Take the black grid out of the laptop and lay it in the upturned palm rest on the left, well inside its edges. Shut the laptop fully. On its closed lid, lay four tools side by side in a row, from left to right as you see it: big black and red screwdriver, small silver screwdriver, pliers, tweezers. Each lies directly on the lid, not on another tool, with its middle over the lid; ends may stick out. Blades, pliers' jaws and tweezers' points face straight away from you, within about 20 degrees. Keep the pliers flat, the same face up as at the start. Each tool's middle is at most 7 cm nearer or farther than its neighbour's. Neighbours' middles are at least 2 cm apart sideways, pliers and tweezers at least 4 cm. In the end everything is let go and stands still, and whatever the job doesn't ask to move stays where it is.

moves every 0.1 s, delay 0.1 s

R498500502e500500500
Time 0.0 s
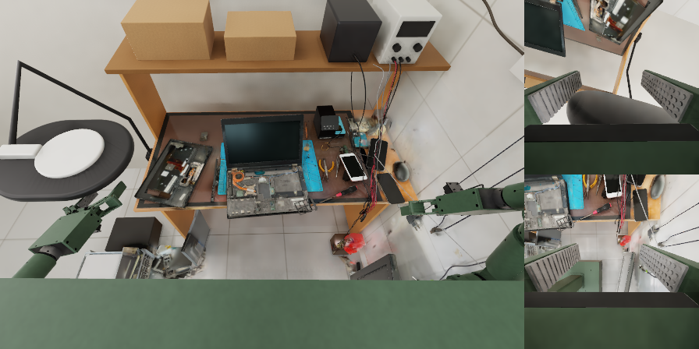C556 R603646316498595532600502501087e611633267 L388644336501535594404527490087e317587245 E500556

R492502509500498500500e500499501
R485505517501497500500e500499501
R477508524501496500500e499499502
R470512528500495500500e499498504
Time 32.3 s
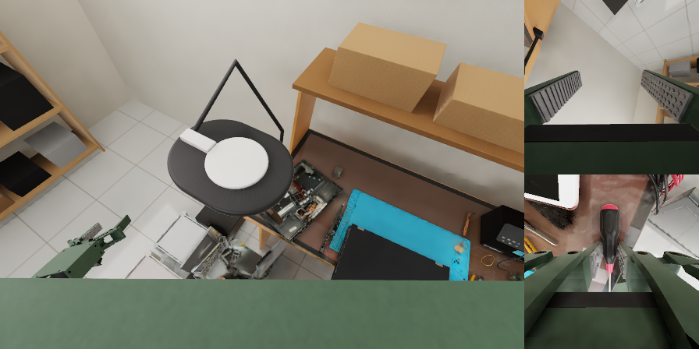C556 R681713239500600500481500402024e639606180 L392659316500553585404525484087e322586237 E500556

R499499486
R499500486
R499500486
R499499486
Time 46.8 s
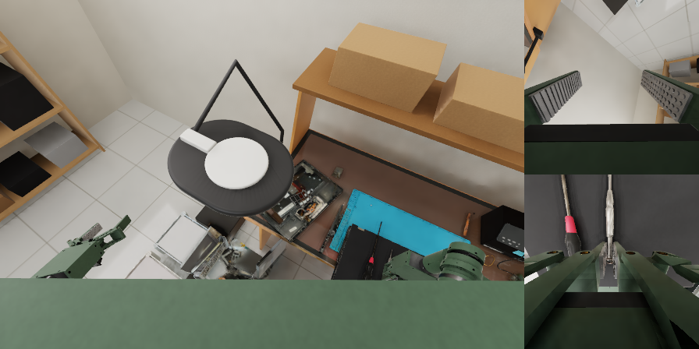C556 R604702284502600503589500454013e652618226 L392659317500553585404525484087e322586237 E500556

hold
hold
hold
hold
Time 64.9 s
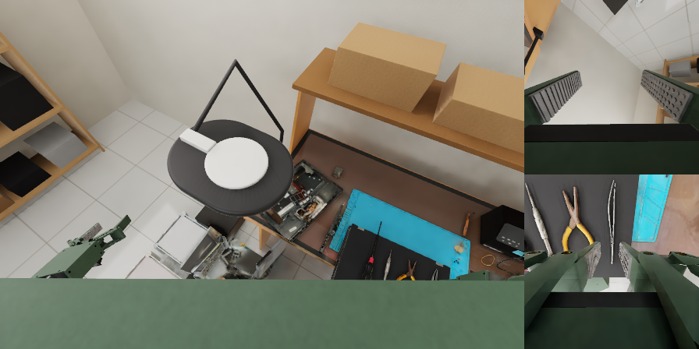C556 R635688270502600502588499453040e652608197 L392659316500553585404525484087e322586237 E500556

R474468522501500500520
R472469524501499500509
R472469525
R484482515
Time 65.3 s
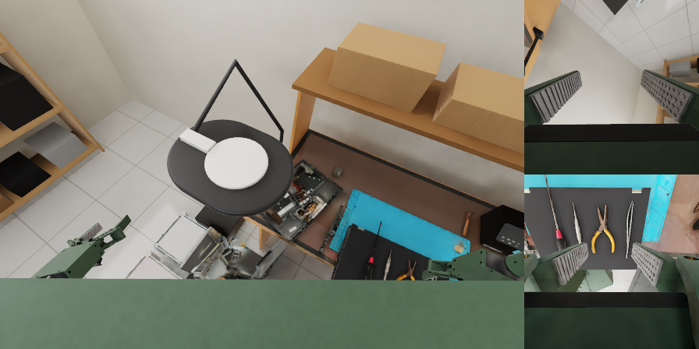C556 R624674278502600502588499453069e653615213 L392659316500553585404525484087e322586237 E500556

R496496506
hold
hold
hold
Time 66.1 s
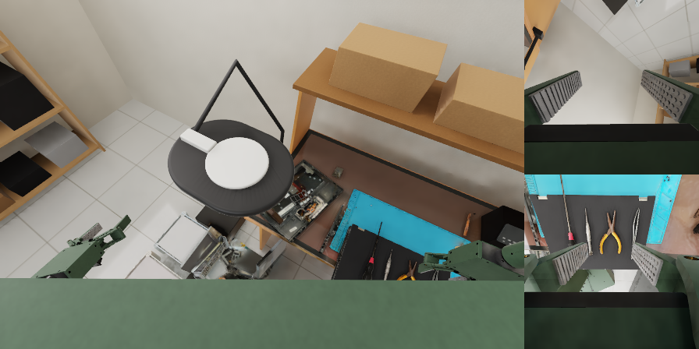C556 R622671281502600503589500454069e653618220 L392659316500553585404525484087e322586237 E500556

hold
hold
hold
hold
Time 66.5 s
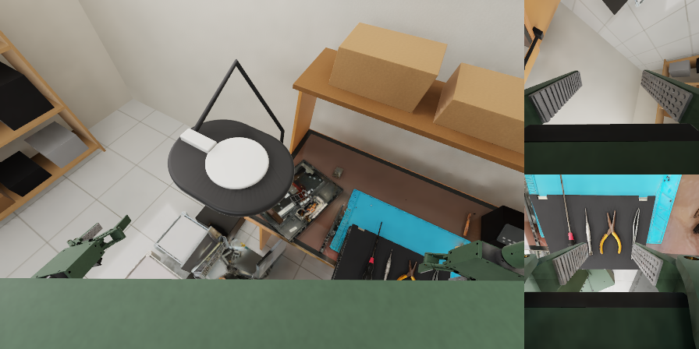C556 R622671281502600503589500454069e653618220 L392659316500553585404525484087e322586237 E500556

hold
hold
hold
hold
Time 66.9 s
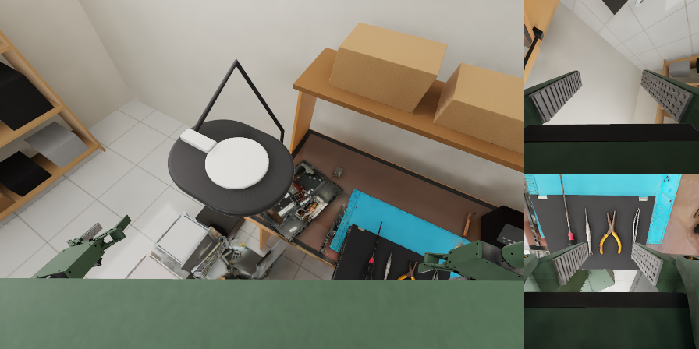C556 R622671281502600503589500454069e653618220 L392659316500553585404525484087e322586237 E500556

done
